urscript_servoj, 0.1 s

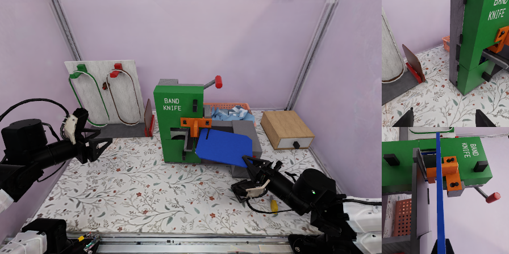R joints 63 55 7 49 22 -89, 198 -161 202, 77 64 5, -2 -5 100, 5. L joints -4 36 32 -15 32 10, 252 292 252, 76 -59 -26, -62 -79 -1, 67. Camera -174 6 647, 77 1 -64, 0 -100 -1
servoj([1.1004, 0.9564, 0.1222, 0.8512, 0.3763, -1.5489]) # right
rq_move(242) # right
servoj([-0.0656, 0.6242, 0.5641, -0.2681, 0.5572, 0.1730]) # left
rq_move(75) # left

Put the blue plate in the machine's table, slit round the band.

servoj([1.1465, 1.0003, 0.1043, 0.8499, 0.3208, -1.5463]) # right
rq_move(255) # right
rq_move(77) # left
